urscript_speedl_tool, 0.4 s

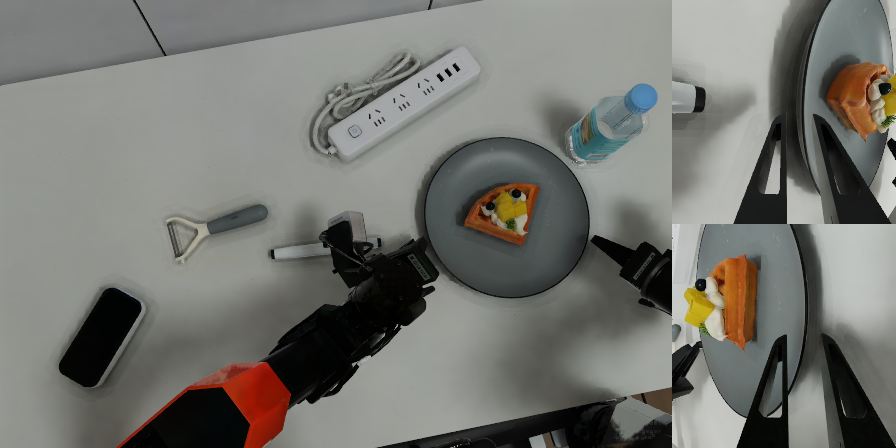R 349 796 144, -55 56 62, 63 77 -13, 17. L 107 798 144, 48 57 67, 65 -75 17, 16. Camera 836, 0 98 21, 100 0 0

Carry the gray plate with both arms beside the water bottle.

speedl(in_tool([0.022, -0.042, -0.040, 0.00, 0.00, 0.01]), a=5) # right
rq_move(210) # right
speedl(in_tool([0.019, 0.041, -0.043, 0.00, 0.00, 0.00]), a=5) # left
rq_move(209) # left
